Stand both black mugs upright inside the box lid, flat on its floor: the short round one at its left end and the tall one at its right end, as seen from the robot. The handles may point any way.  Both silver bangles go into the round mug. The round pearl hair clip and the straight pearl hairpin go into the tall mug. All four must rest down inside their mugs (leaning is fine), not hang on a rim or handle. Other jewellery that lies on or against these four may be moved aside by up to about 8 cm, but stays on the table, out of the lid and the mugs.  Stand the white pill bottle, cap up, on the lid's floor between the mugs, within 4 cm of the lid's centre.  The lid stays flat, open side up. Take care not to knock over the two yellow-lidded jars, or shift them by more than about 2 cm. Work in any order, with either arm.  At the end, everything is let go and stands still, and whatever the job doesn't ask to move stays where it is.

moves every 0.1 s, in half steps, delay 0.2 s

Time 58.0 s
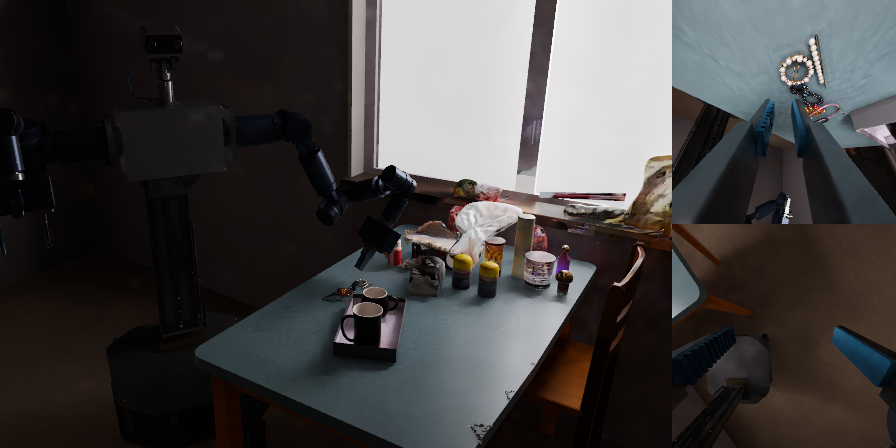C520 R309642584514596476409503459091e261620584 L517706698449582475544500410017e502663753 E500515

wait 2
L499516497500494500500e489506504
L498546495500482500500e469516510
L497550496500480500500e464518510
L498526499502490501500e482508505
L500506500
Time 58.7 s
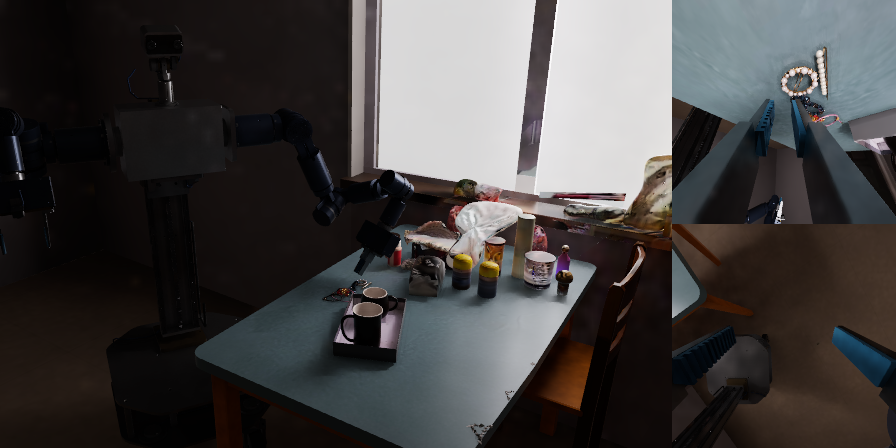C520 R309642584514596476409503459091e261620584 L517712697451582470552500415017e499664754 E500515

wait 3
L500502500
L500502500
L500504500
L500504500
L498504499
